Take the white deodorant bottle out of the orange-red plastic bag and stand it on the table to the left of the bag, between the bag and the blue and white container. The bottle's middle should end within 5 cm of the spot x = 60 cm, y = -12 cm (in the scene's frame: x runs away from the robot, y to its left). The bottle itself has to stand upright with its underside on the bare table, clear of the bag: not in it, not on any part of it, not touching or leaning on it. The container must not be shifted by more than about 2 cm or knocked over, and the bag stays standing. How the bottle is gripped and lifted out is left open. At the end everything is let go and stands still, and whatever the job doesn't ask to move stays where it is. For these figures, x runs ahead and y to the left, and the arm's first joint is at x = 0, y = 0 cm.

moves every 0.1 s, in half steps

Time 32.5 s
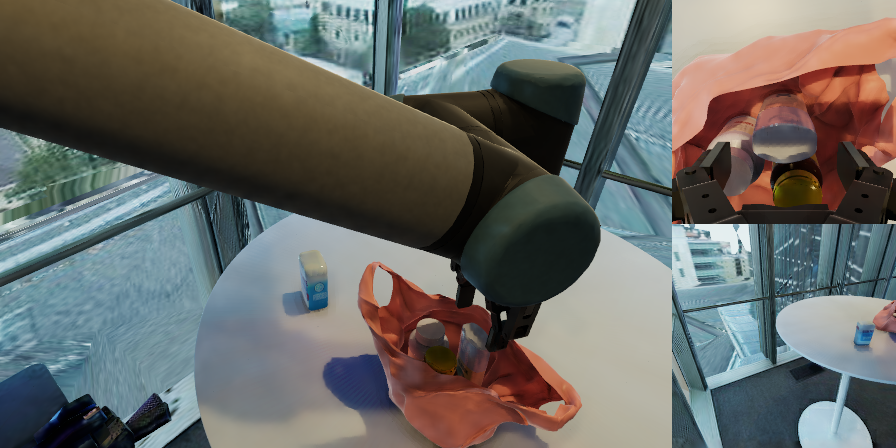C533 R546605345499600500526500403066

R499560498
R500552500
R500540500
R500534500
R500518500
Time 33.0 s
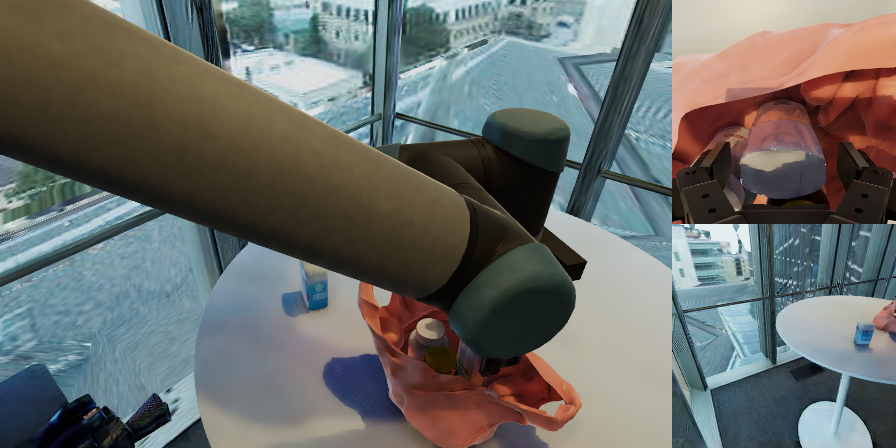C533 R546615344499600500526500403066

R500508500
hold
hold
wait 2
R501500502500500497460
R500500500499500498460
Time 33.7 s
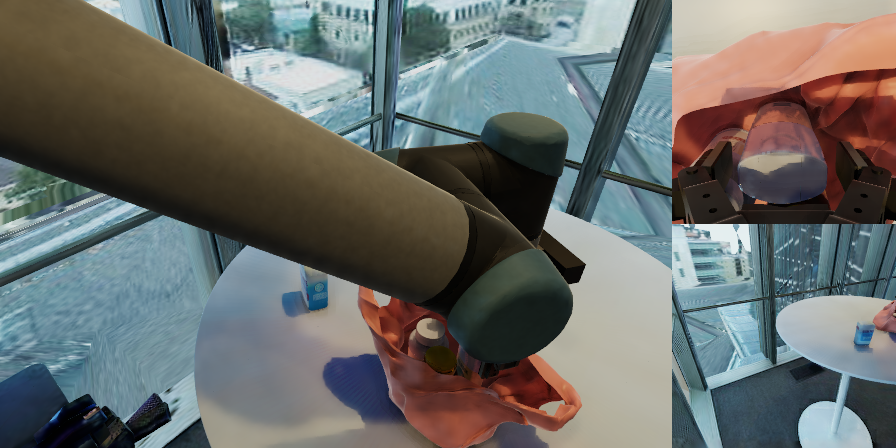C533 R546616344500600500526500403057

R500500500500500500460
R498496501500500500460
R500486503502500499460
R501476502500500500460
R501446502500500500460
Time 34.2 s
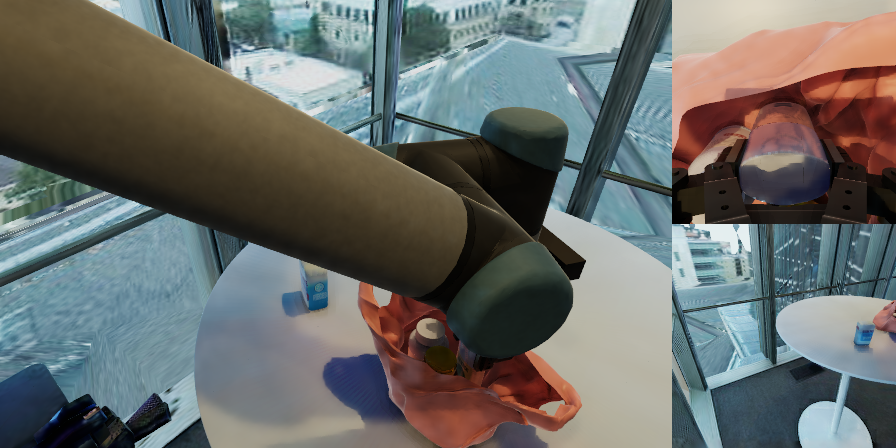C533 R546613344499600500526500403044

R501422502
R501384502
R501364502
R497352515500482497490
R495354531500466497490
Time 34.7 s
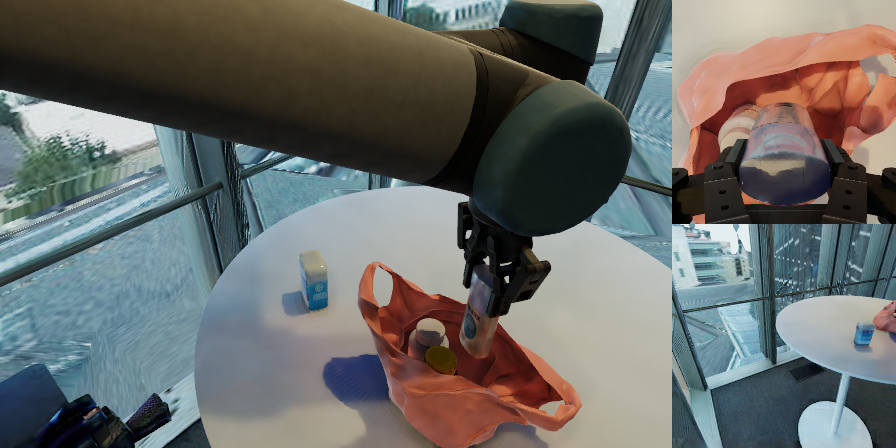C533 R546588346500600500531500405044

R485388574500436497490
R478420609500420500490
R474462623500420500490
R478484612500436500490
R483498578500462500490
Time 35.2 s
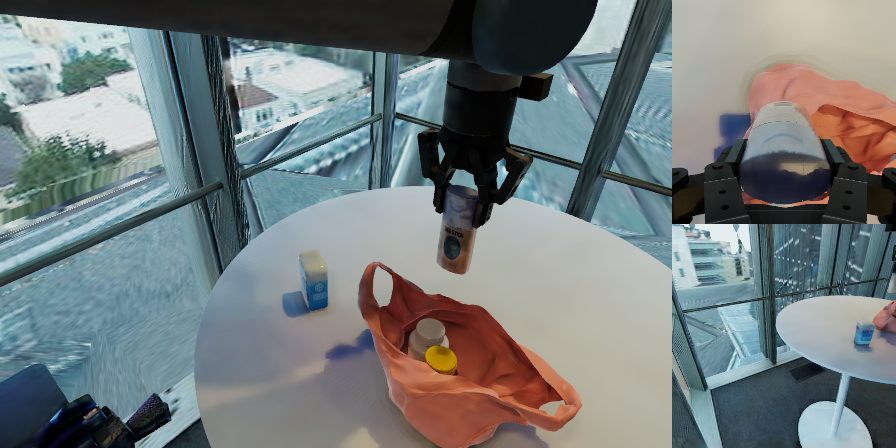C533 R542575366500600500573500431044

R489498554500478500490
R496498522500492500490
R498500510
hold
hold
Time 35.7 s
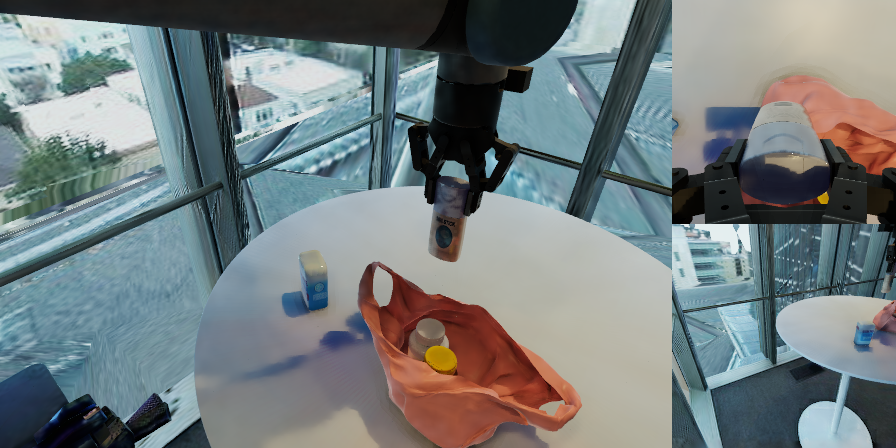C533 R540575372500600500579500439044

hold
R488498508500494500490
R475500514500488500490
R443512528500460500490
R419524538500436500490
R409556541500414500490
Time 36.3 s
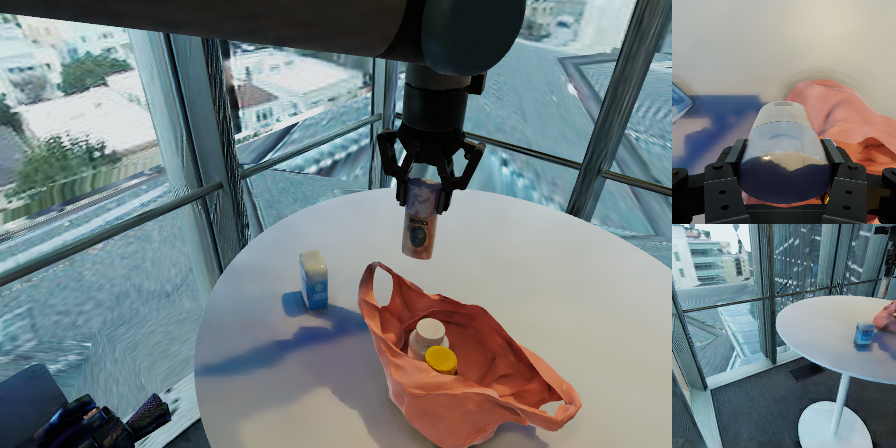C533 R532578377500600500590500457044

R419582538500408500490
R446618526500434497490
R466634516500464497490
R488626505500492500490
R494608502
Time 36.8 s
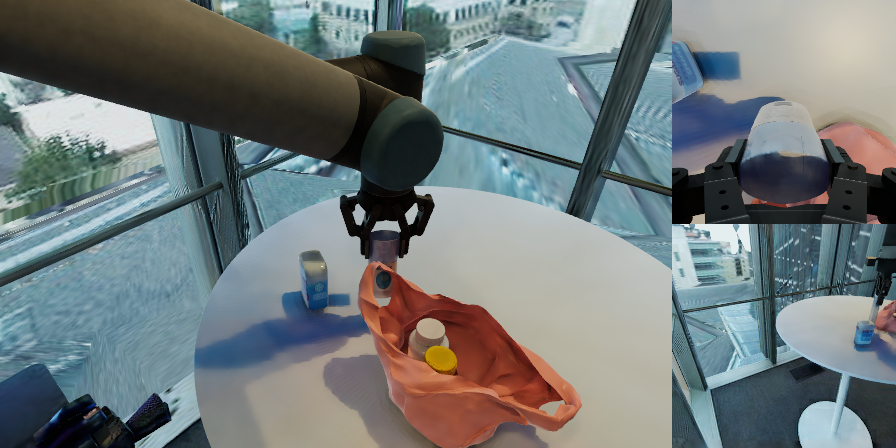C533 R520605382500600500600500500044

R500578500
R499564498
R499540498
R499530498
R499514498
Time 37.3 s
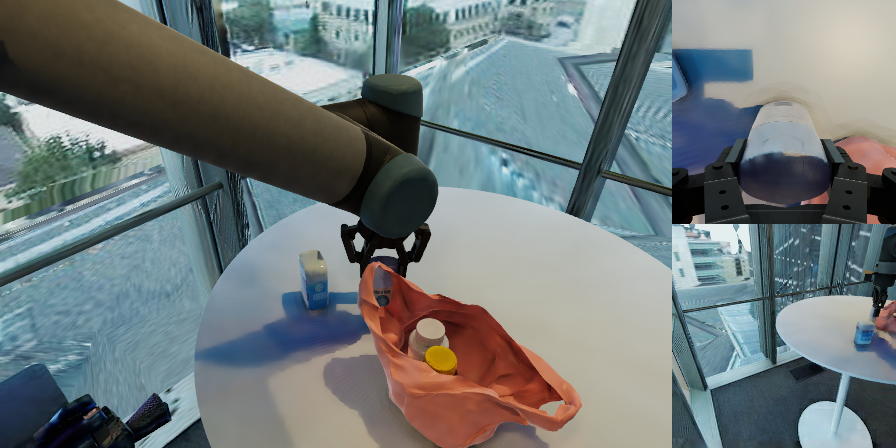C533 R520615382500600500600500500044

R499508498
hold
hold
R500502500500500500540
R500502500500500500540
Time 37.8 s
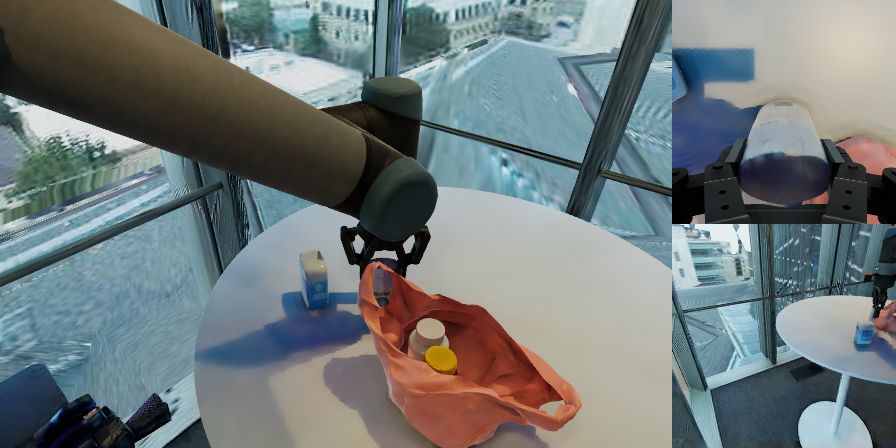C533 R520616382500600500600500500047

R500488500500500500540
R500476500500500500534
R500444500500500500520
R501418502502500499507
R501392502
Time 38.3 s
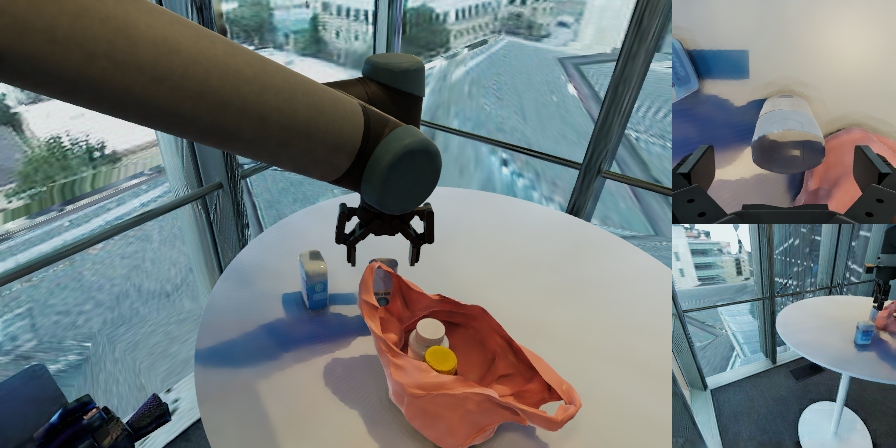C533 R520607382500600499600500500085

R501386502
R501408502
R503434503
R501468502
R501480502
